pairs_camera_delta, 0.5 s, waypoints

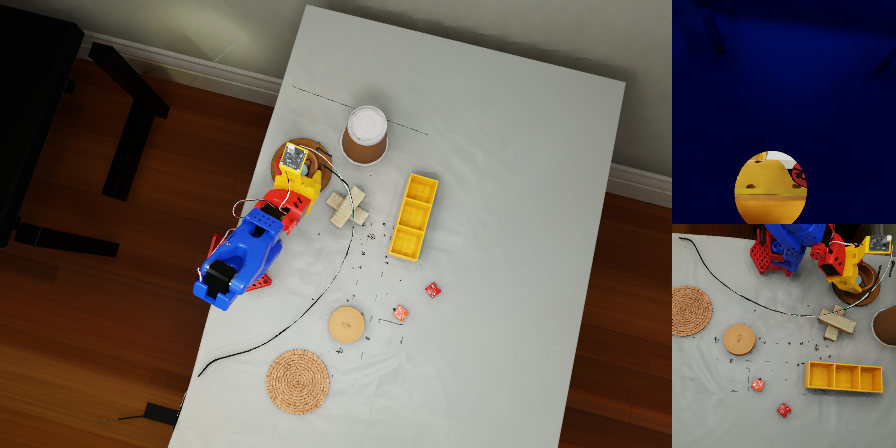R -47 -95 785, 34 -53 78, -91 -39 13, 61. Camera 800, 0 -14 -99

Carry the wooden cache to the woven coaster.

position x=+27 y=+15 z=-31 rotation rx=+11.0 ry=-9.4 rz=+25.7 grip=-11
